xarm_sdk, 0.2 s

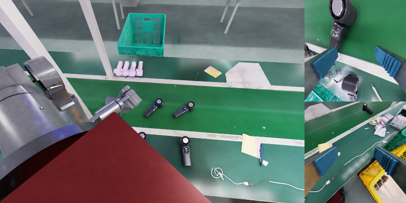R 511 -399 233, 74 -5 -67, -4 -100 3, 74. L 211 553 80, -17 37 -91, 68 -63 -38, 73. Base. Head 43 56. Camera 40 55 881, 41 39 -82, 69 -73 -1
right.set_servo_cartesian([511.3, -398.9, 232.7, 177.5, -47.6, -0.3])
right.set_gripper_position(850)
left.set_servo_cartesian([210.8, 553.1, 79.9, -157.4, -8.2, 43.8])
left.set_gripper_position(841)
base.move(0.0, 0.0, 0.0)
head.move(43.0, 56.1)

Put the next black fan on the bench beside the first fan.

right.set_servo_cartesian([511.3, -399.0, 232.7, 177.6, -47.7, -0.3])
left.set_servo_cartesian([202.3, 583.2, 81.3, -156.3, -3.5, 39.7])
left.set_gripper_position(847)
head.move(42.9, 56.0)
